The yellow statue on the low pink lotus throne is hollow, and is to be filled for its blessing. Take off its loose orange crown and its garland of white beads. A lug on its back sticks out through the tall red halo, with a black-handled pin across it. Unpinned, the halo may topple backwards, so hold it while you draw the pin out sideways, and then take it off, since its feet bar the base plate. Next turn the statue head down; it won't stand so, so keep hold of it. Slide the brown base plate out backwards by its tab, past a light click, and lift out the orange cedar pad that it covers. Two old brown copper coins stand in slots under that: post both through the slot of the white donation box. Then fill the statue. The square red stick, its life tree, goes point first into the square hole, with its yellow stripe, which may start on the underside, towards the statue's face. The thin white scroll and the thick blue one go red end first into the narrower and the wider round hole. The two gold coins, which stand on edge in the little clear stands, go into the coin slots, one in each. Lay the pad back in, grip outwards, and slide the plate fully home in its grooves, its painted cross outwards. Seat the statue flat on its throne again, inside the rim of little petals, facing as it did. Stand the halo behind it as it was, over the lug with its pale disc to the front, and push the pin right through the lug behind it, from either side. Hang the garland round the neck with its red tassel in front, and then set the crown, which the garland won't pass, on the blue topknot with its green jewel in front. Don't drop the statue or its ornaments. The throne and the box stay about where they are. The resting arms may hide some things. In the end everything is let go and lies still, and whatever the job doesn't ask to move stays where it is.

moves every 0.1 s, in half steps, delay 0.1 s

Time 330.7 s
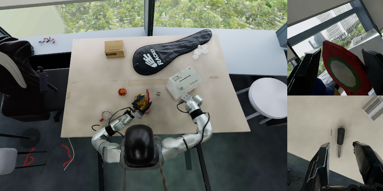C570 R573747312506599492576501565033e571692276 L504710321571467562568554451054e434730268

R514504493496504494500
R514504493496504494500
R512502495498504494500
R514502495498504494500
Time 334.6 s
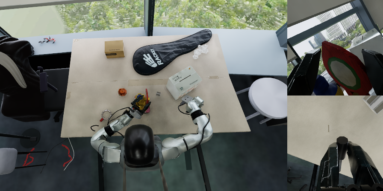C570 R576749309508599490578500563013e572692275 L503709321571467562568554451054e433730267

R502490500
R502496500
R504498502
R504498502
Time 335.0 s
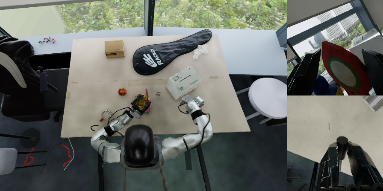C570 R576748309508599489577500563014e572692274 L503709321571467562568554451054e433730267

R502498502
hold
hold
hold
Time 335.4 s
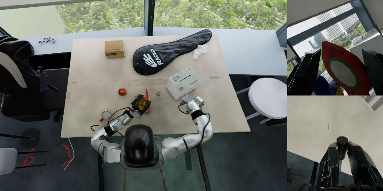C570 R576747309509599490577499563014e572691274 L503709321571467562568554451054e433730267

hold
R488498499504484502490
R476496497508468504490
R466494496512458507490
R458494500514454509490
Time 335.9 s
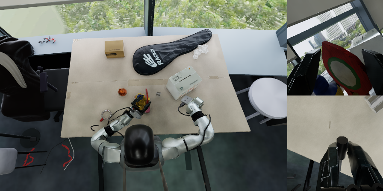C570 R574747308510599495566497575014e573689271 L503709321571467562568554451054e433730267

R456494502514454509490
R456494502513454511490
R454494499513454511490
R454494497515454511490
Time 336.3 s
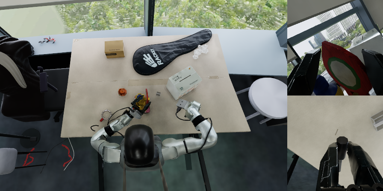C570 R569746308507600504547494588014e574685266 L503709321571467562568554451054e433730267

R452494499515454513490
R450496497515456515490
R452496497517456515490
R452498493515458515490
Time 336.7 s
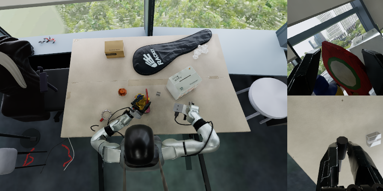C570 R562744308499599515523485596014e573679261 L503709321571467562568554451054e433730267

R450500491515458515490
R452500491515458517490
R453500487515460517490
R455500488515460517490
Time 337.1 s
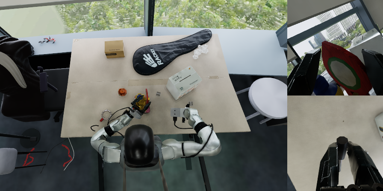C570 R554743308485596526497474596014e571673258 L503709321571467562568554451054e433730267

R455502488515460515490
R457502486515460515490
R459500486517462515490
R459498486517464517490
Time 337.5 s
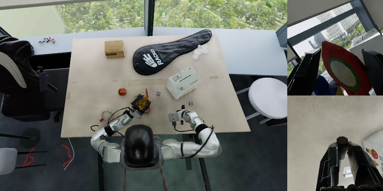C570 R547742307473591531479463590014e570671257 L503709321571467562568554451054e433730267

R459500486517464517490
R461498486517464517490
R461498488519466515490
R459496488519466517490
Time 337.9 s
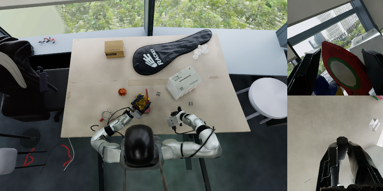C570 R540740306457584534463449578014e570671256 L503709321571467562568554451054e433730267

R459496488521466517490
R457496488519464517490
R457496488521466517490
R457494488521466517490
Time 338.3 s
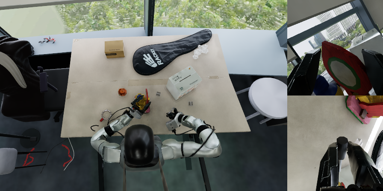C570 R532739305442574534453435560014e571674257 L503709321571467562568554451054e433730267

R457494486521466515490
R457494488521466515490
R457494488521466515490
R453492487521466515490
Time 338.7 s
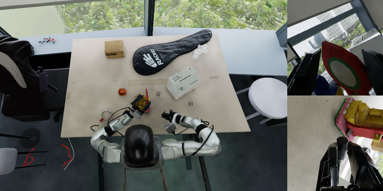C570 R524737303429564531448424538014e572677259 L503709321571467562568554451054e433730267

R453492487521466513490
R451490487523466513490
R449490487523466513490
R447488487523466513490
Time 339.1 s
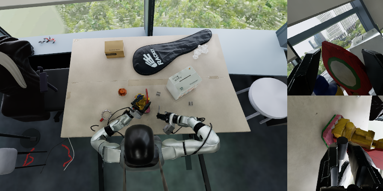C570 R516736301420555523447416515014e574682262 L503709321571467562568554451054e433730267

R448488495519470511490
R456490504514476507490
R468494506508484504490
R483498511502494502490
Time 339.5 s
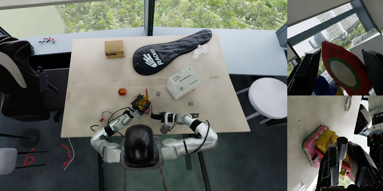C570 R508734302414549515450414496014e574687266 L503709321571467562568554451054e433730267

R489498513
R491498516
R491496512
R493496512496502504490
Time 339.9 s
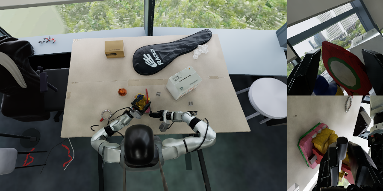C570 R507735304415550515449414495014e574690269 L503709321571467562568554451054e433730267

R493494512498502506490
R491494514498502506490
R493494512496500506490
R494494506
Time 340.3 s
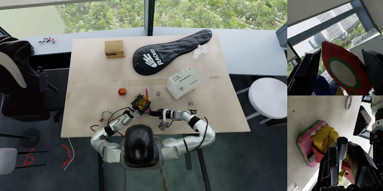C570 R506735306414550515449414495014e573691270 L503709321571467562568554451054e433730267

R496496500496502504490
R496494498
R494494498496502506490
R494494498496500506490
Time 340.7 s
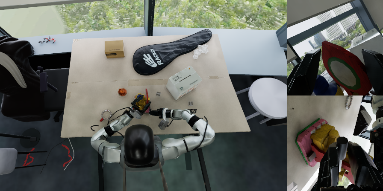C570 R506734307414550515449414495014e573692271 L503709321571467562568554451054e433730267

R496496498
hold
hold
hold
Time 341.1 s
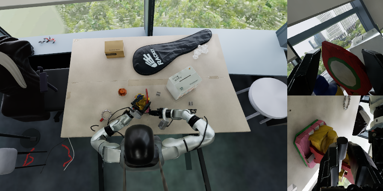C570 R506734306414548514451413496014e573692271 L503709321571467562568554451054e433730267

hold
R496500500
R492498500498498500490
R490498501
R490498501
R496498502
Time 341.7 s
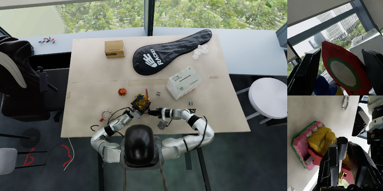C570 R504734306413548513451413497014e573692271 L503709321571467562568554451054e433730267

hold
R498498504
R498498506
R497498510
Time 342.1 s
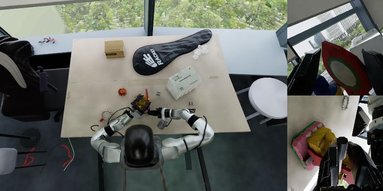C570 R504734307413548513451413497014e573693272 L503709321571467562568554451054e433730267

R499500510
R499500510
R500500508
R500500508
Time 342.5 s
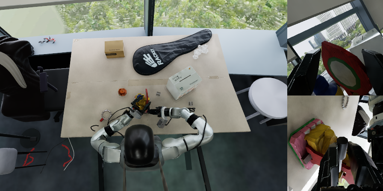C570 R504734308413548513451413497014e572694273 L503709321571467562568554451054e433730267

R500500508
R500500506
hold
hold
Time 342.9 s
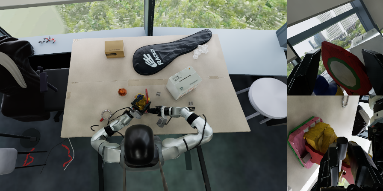C570 R503734309413548513451413497014e572694274 L503709321571467562568554451054e433730267

hold
hold
R500500508
R499502514
R499500518
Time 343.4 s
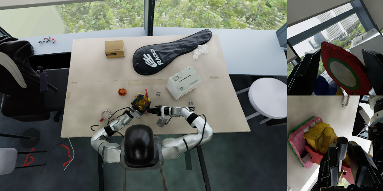C570 R503733311413548513451413496014e572694274 L503709321571467562568554451054e433730267

R499500518
R499500512
R499500512
R499500514
